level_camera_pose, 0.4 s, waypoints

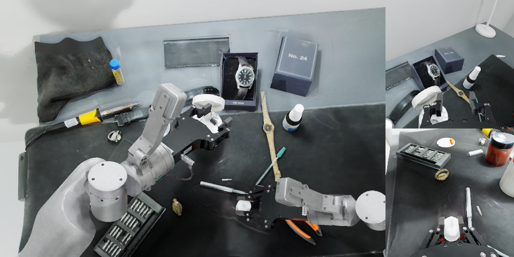R 106 1035 167, -89 45 11, 12 0 99, 20. L 41 886 306, 67 40 63, 74 -27 -62, 44. Camera 1066, 0 95 31, 100 0 0
R526759292411545511512500599020 L510721326567540563574473438044

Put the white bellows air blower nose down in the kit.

R526751293412545511512498599014 L517716321584540536554449433046
